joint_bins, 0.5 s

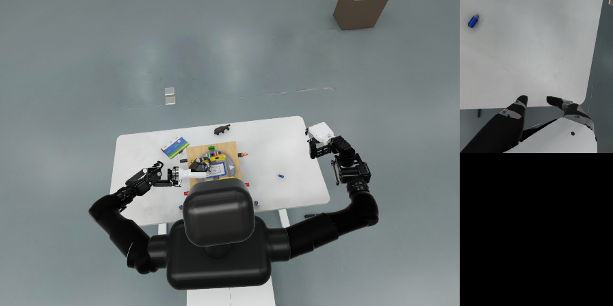R joints 59 -69 15 67 -92 0 22, 489 -447 175, 29 23 -93, 93 15 33, 25, tips -3 143 198, -3 171 212, -20 118 166, -41 123 160, -62 131 156. L joints -59 42 -12 -85 -122 35 29, 424 38 157, 80 -59 -13, -59 -72 -37, 9, tips 14 125 199, 15 156 214, 27 115 170, 49 119 164, 70 124 158. Camera -108 -35 1151, 49 -3 -87, -8 -100 -1

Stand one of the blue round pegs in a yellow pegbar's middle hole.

128 128 128 128 128 128 128 84 128 128 128 128 128 128 128 128 128 128 128 128 128 128 128 129 125 131 133 131 126 133 0 128 128 128 128 128 128 128 128 128 128 128 128 128 128 128
